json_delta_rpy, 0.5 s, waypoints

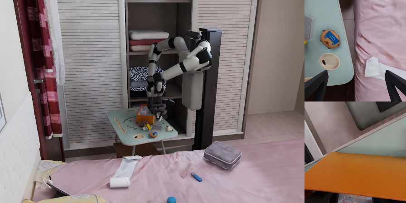R 212 -208 26, -13 -7 -99, 47 87 -13, 40. L 356 238 183, 1 0 -100, 14 99 0, 79. Camera 927 1695 851, -33 -88 -34, -94 35 0

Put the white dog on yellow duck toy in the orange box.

{"right": {"position": {"x": 5.3, "y": 1.0, "z": 31.2}, "rotation": {"roll": -0.6, "pitch": -0.5, "yaw": 0.0}, "grip": 0.62}, "left": {"position": {"x": 0.2, "y": 0.0, "z": 0.2}, "rotation": {"roll": 0.0, "pitch": -0.1, "yaw": 0.1}, "grip": 0.89}}
